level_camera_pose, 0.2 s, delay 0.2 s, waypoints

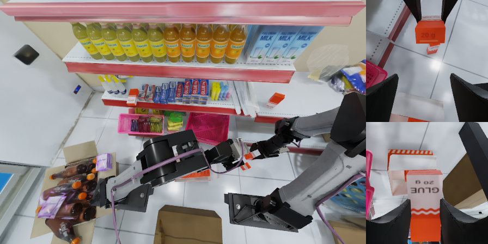R 346 674 137, -20 96 -19, 21 -15 -97, 36. L 236 641 125, 88 43 18, 24 -10 -97, 72. Camera 976, -4 89 46, 100 4 0
R587669284480596481521485403036 L559660281588543518524490403072

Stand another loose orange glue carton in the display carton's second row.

R583667284477596483523488403029 L562653282591537520525490404072
